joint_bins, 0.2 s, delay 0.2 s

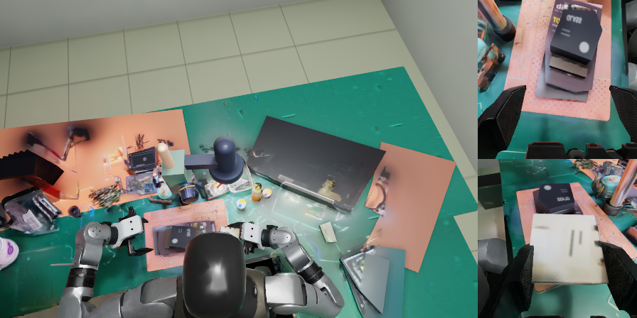R joints 2 -40 13 -42 18 27 52, 161 -15 93, 15 91 -38, 99 -15 1, 52. L joints 28 79 30 -16 -33 11 -77, 170 221 103, 12 -63 -76, -97 -25 5, 81. Camera -19 -32 1066, 40 -2 -91, -3 -100 1

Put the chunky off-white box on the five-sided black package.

75 177 152 155 123 179 108 86 146 136 133 131 117 118 136 254
